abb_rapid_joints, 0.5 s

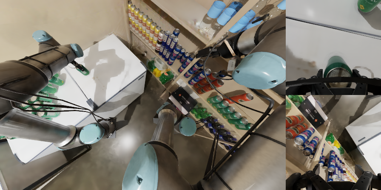R joints 45 -127 112 -95 -71 -41, 370 -359 421, 46 0 -89, 0 100 0, 88. L joints 101 -67 100 -122 -90 51, 555 543 92, 0 0 -100, 64 76 0, 77. Camera 76 2 768, 27 -5 -96, -6 -100 3
T_ROB_R: MoveAbsJ [45.2,-127.1,111.6,-95.1,-71.1,-41.1], vmax, fine, tool0;
T_ROB_R: g_MoveTo 87.6;
T_ROB_L: MoveAbsJ [100.9,-67.4,100.1,-122.5,-90.0,51.2], vmax, fine, tool0;
T_ROB_L: g_MoveTo 77.1;

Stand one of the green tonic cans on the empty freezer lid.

T_ROB_L: MoveAbsJ [100.9,-68.0,99.7,-121.6,-90.2,51.1], vmax, fine, tool0;
T_ROB_L: g_MoveTo 23.7;
